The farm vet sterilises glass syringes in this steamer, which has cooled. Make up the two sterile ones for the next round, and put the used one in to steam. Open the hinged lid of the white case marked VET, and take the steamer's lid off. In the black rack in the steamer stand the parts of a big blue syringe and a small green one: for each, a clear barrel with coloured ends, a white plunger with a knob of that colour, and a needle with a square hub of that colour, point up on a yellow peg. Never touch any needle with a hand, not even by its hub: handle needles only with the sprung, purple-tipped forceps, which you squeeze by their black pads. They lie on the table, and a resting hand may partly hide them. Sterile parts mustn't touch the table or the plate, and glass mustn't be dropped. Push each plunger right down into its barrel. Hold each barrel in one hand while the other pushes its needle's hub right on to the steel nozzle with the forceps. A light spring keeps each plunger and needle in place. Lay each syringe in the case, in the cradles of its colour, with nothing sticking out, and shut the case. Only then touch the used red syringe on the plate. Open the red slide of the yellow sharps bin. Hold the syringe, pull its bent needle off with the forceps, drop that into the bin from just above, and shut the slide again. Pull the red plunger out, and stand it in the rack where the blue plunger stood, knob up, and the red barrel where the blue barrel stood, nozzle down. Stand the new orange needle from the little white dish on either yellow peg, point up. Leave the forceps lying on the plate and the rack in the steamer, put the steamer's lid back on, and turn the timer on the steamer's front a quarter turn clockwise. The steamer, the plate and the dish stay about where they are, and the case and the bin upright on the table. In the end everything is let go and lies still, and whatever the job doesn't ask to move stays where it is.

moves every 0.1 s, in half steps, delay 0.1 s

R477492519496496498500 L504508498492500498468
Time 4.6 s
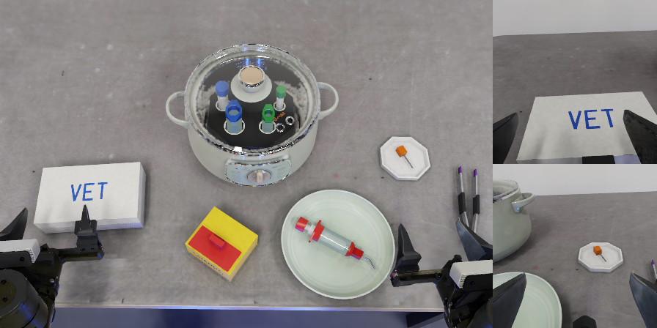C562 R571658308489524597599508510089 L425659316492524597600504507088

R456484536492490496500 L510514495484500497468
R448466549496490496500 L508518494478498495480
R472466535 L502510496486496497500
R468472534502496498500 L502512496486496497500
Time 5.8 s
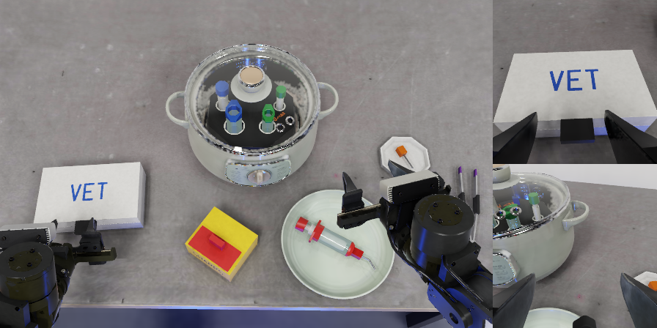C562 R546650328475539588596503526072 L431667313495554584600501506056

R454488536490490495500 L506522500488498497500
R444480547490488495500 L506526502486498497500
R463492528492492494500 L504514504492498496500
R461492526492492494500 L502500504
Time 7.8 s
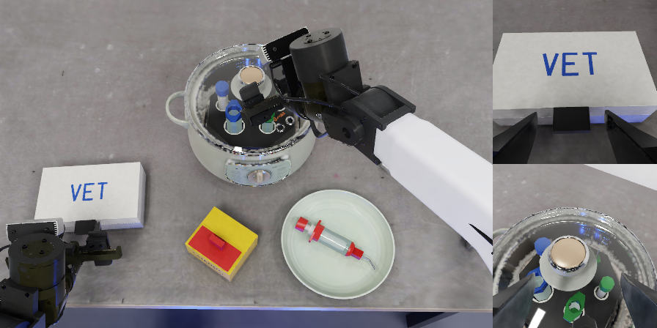C562 R509637360461562568587500550072 L432672313495561579600499506056

R485510511496496498500
R485510511496496498500
R483512511496496498500
R483512511496496498500
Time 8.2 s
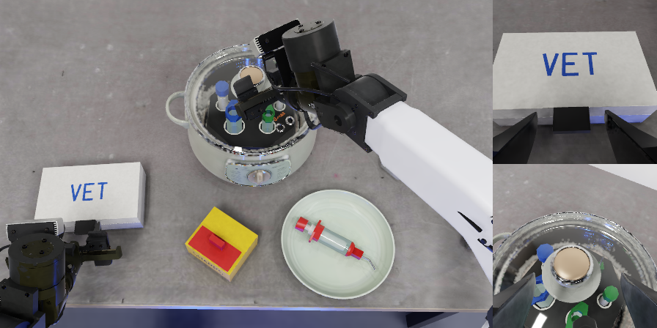C562 R507636362460563567586500551072 L432672313495561579600499506056

R486512507
R492512502
R494510500
R494510502
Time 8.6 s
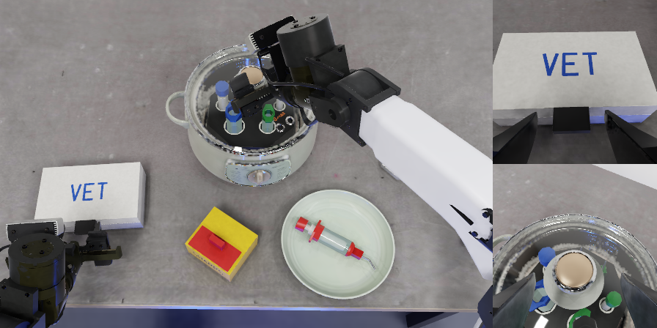C562 R505637363460564566585500552072 L432672313495561579600499506056

R494510502
R494510500
R494510500
R494510500
R496510500
R496510500
R496510502
R496510502
R496510502
R494510502
R494510500
R496510500
R496510502
R496512502
R496512502
R496510500
R496510500
R496510502
R496510502
R496512500
R496510500
R496510502
R496510502
R496510502
R490522507 L500516506
R489536513 L499534512
R485546521 L499534510
R483548525 L503518510
R485536519 L504506506
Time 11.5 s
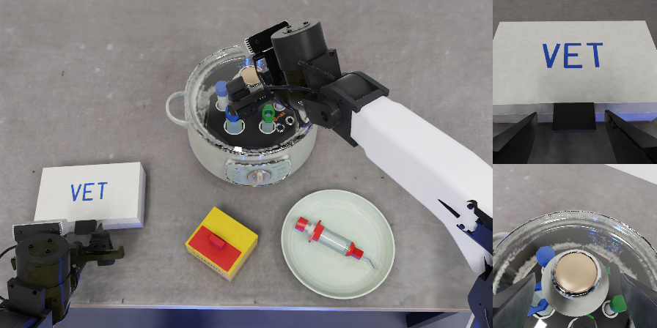C562 R504642365460564565585500552072 L431676315494562578600500508056

R487526513 L504504502
R490514509 L504504500
R494512506 L502504500
R496510504 L502506500500502500474
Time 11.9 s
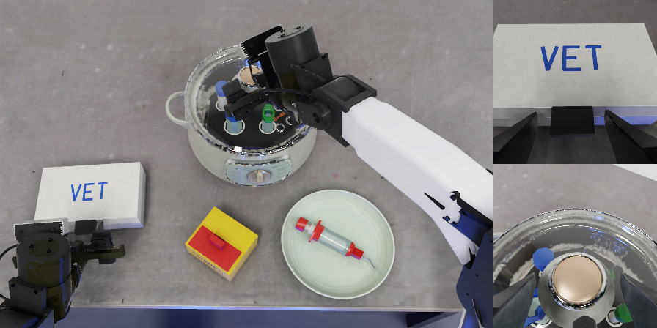C562 R502645367460564565585500553072 L431676315494561579600499508056

R496510504 L502506500500502500474
R496510504 L502504498498502500485
R494510502 L500504498
R494510502 L500506498
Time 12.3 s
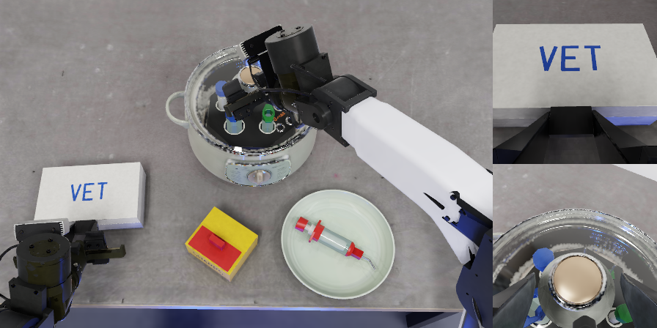C562 R502645367460564565585500553072 L432677315495561579600499507034

R496510502 L500506498
R496510504498500498460 L500480506488502501506
R496510502498500498460 L499454514476502499500
R498512502498500498460 L499440524472502499500
R498512502498500498460 L498436530474500499500
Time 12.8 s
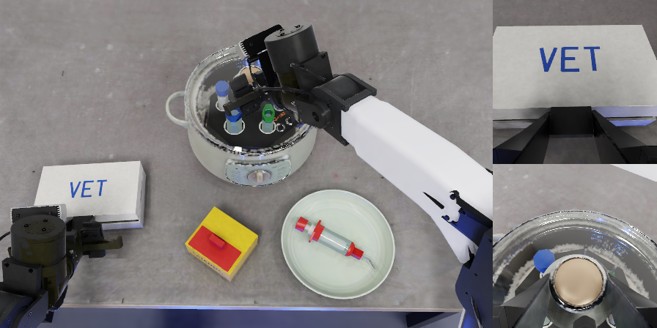C562 R502645367459564565585500553045 L432672316495570571600500507034

R498512502498498498460 L498438540476500497500
R498512502498500498460 L496442546476500497500
R498482502 L498456544480502499500
R498452502 L498464542486502499500
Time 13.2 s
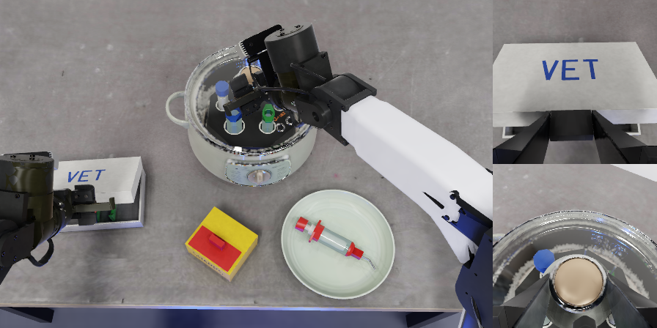C562 R502644367460565565585500553045 L431662323496583556600500507034

R498430502 L498468542488502499500
R494432508506500504490 L498474534494502498500
R511430521510504507490 L498476542490502499500
R532432530508508506490 L497474554484502499500
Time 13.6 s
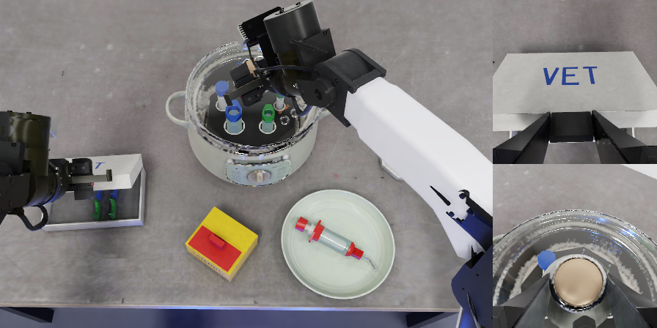C562 R503638366462569562585500553045 L431657329497589546600500507034

R530438531510508505490 L498478548490500499500
R542456538512512505490 L498486540490500499500
R552472541510512505490 L498490542486502499500
R560474545510514505490 L496490548486502499500
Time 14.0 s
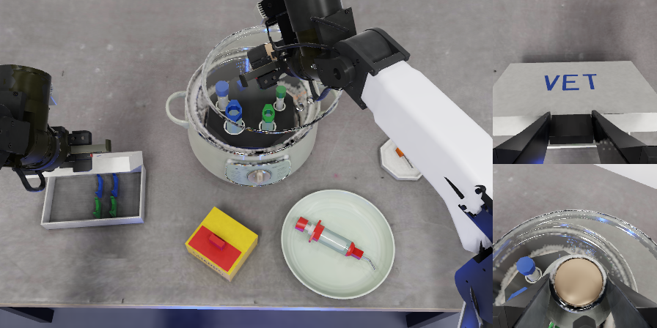C562 R511633370466569564588500547045 L430654336497593536600500507034

R544468538512510505490 L498494534492502498500
R542466538512510505490 L498500534490500499500
R546466540512512505490 L498502544488500499500
R556466545512512507490 L497504550486500497500
